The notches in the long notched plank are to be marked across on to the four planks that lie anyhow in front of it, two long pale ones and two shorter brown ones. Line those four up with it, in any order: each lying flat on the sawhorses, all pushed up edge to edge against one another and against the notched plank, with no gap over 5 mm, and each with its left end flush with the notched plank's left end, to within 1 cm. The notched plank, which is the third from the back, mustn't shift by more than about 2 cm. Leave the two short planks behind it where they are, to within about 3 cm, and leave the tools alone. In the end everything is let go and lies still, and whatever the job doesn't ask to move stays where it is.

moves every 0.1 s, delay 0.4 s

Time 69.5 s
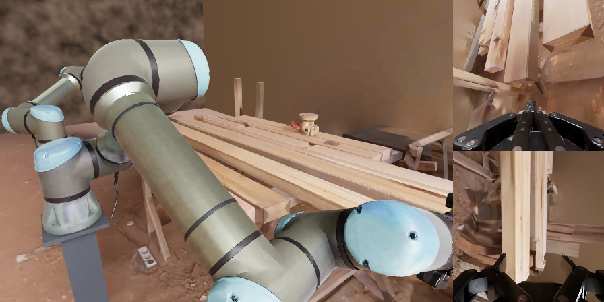C520 R599579348578539548531408525088 L372611769574567501442565451001

R500498501
R500498501
hold
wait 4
R500500501500500501500
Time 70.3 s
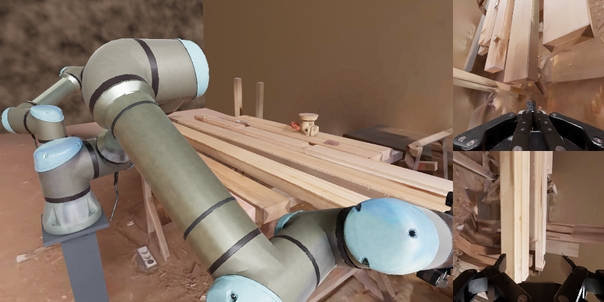C520 R599579348578540548531408525088 L372611769574567501442565451001

R502501505501501503500
R504502511503502506500
R507504517506503508500
R508505523507504511500
R509505528508505513500
R510505533509507516500
R510506537510508518500
R509507542511510520500
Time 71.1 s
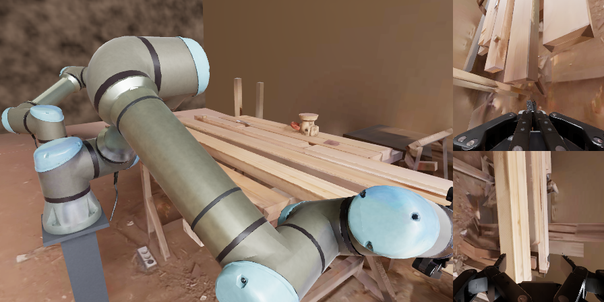C520 R601580352576543548538410520088 L372611769574567501442565451001

R508506545510511520500
R506505548510512521500
R504507550510513522500
R502506551509514523500
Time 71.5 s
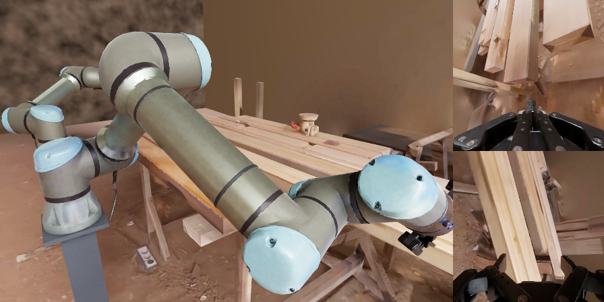C520 R605582367570554547560420503088 L372611769574567501442565451001

R500505551508516523500
R498504552507517522500
R495503551506518521500
R492502551505518521500
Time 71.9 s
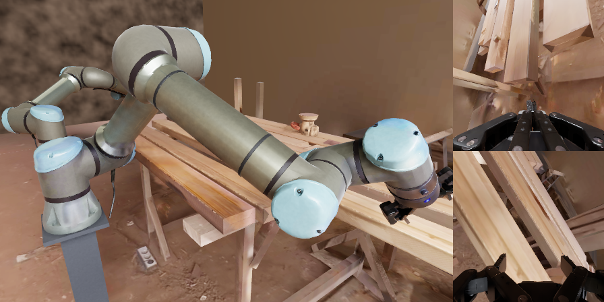C520 R607584382562564545576436486088 L372611769574567501442565451001

R490502549504519520500
R488500547503519519500
R487498544501519517500
R485498542501519516500
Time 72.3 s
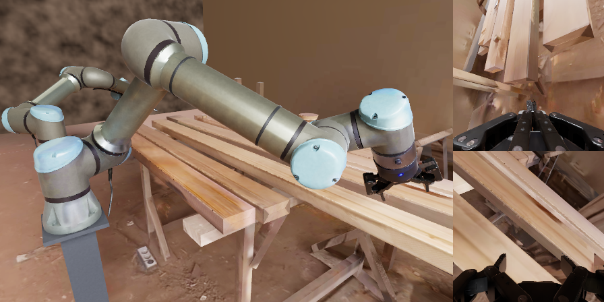C520 R605586403550578538585464461088 L372611769574567501442565451001

R486497539500519514500
R486496536499518512500
R485497532498516511500
R486495528498514509500
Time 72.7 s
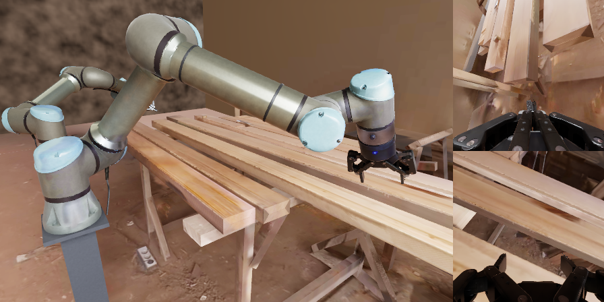C520 R601586419540587529579484440088 L372611769574567501442565451001

R487496524498513507500
R489495520498511505500
R491496515498509504500
R493498511499506504500
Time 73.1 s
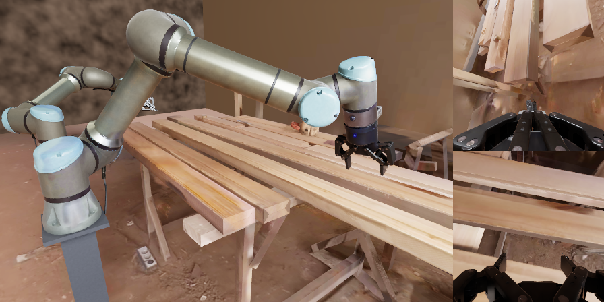C520 R596585430533592521567493426088 L372611769574567501442565451001

R496499507499504502500
R498498503
hold
hold
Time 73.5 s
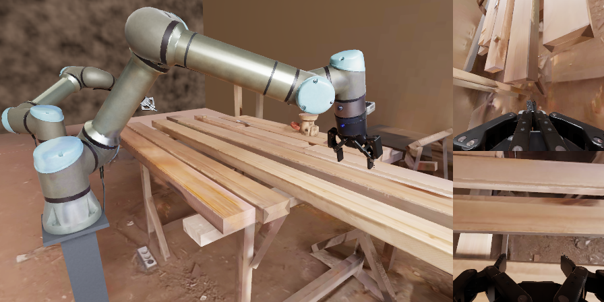C520 R593583437529595515557495418088 L372611769574567501442565451001

hold
hold
R500506500502500498460 L501500500
R500512500504499496460 L502501500
